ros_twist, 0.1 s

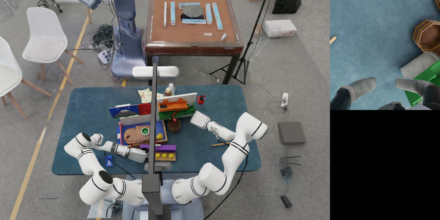R 398 -244 211, 25 -3 -97, 53 84 11, 26, tips 2 97 122, -13 120 150, -15 79 83, -30 81 74, -49 81 77. L 276 94 85, 41 -28 -87, -57 -82 -1, 31, tips 4 92 123, 27 120 145, 27 71 84, 38 80 72, 51 86 60. Camera -151 -24 1290, 52 -2 -85, -4 -100 0

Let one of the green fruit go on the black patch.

right_twist: {linear: {x: 0.000, y: 0.000, z: 0.000}, angular: {x: 0.00, y: 0.00, z: 0.00}}
right_gripper: {position: 0.026}
right_thumb: {thumb_x: 0.000, thumb_y: 0.000, thumb_z: 0.000}
right_index: {index_x: 0.000, index_y: 0.000, index_z: 0.000}
right_middle: {middle_x: 0.000, middle_y: 0.000, middle_z: 0.000}
right_ring: {ring_x: 0.000, ring_y: 0.000, ring_z: 0.000}
right_little: {little_x: 0.000, little_y: 0.000, little_z: 0.000}
left_twist: {linear: {x: 0.142, y: -0.055, z: 0.181}, angular: {x: 0.11, y: -0.07, z: 0.68}}
left_gripper: {position: 0.000}
left_thumb: {thumb_x: 0.000, thumb_y: 0.000, thumb_z: 0.000}
left_index: {index_x: 0.000, index_y: 0.000, index_z: 0.000}
left_middle: {middle_x: 0.000, middle_y: 0.000, middle_z: 0.000}
left_ring: {ring_x: 0.000, ring_y: 0.000, ring_z: 0.000}
left_little: {little_x: 0.000, little_y: 0.000, little_z: 0.000}
